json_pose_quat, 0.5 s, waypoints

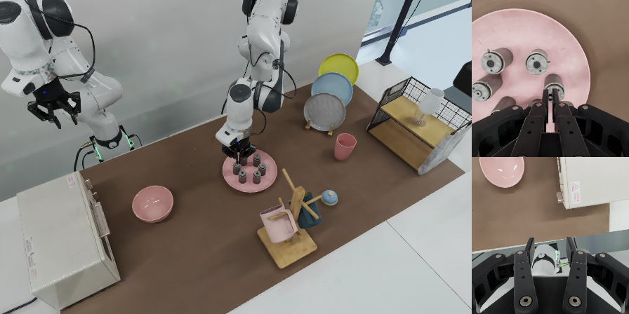R 318 -500 410, 0 0 -100, -16 -99 0, 44. L 482 0 98, -2 -1 -100, -51 -86 2, 7. Camera 1169 -395 1100, -55 31 -78, 49 87 0
{"right": {"position": [0.318, -0.500, 0.410], "rotation": [0.001, -0.997, 0.081, 0.000], "gripper": 0.044}, "left": {"position": [0.482, 0.000, 0.098], "rotation": [0.006, 0.965, -0.262, -0.007], "gripper": 0.007}}

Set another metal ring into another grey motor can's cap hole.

{"right": {"position": [0.318, -0.501, 0.410], "rotation": [0.000, -0.996, 0.088, 0.001]}, "left": {"position": [0.508, -0.001, 0.097], "rotation": [-0.001, 0.962, -0.273, -0.001], "gripper": 0.000}}
